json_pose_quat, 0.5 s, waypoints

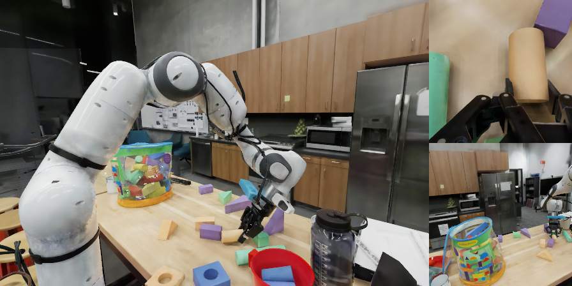R 436 -191 17, -35 49 -80, 81 59 0, 39. Camera -178 -470 452, 85 51 -15, 51 -86 -3
{"arm": {"position": [0.436, -0.191, 0.017], "rotation": [0.283, -0.430, -0.845, -0.145], "gripper": 0.039}}

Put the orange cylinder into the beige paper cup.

{"arm": {"position": [0.418, -0.214, 0.056], "rotation": [0.257, -0.449, -0.845, -0.138], "gripper": 0.000}}
